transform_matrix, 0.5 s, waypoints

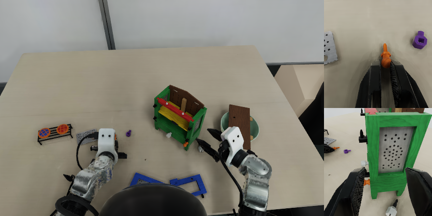R 351 -145 124, 73 65 -19, 66 -75 0, 46. L 400 147 13, 85 -2 -52, -2 -100 0, 11. Camera 19 2 671, 63 -3 -78, -2 -100 2
right matrix: 0.141 0.665 0.734 0.351 0.121 -0.747 0.653 -0.145 0.983 -0.003 -0.186 0.124; gripper: 0.046
left matrix: 0.521 -0.021 0.853 0.400 -0.013 -1.000 -0.017 0.147 0.853 -0.003 -0.521 0.013; gripper: 0.011

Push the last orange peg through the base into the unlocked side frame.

right matrix: 0.150 0.664 0.733 0.351 0.126 -0.748 0.652 -0.145 0.981 -0.005 -0.196 0.123; gripper: 0.048
left matrix: 0.456 -0.277 0.846 0.403 -0.106 -0.960 -0.258 0.113 0.884 0.028 -0.467 0.055; gripper: 0.000
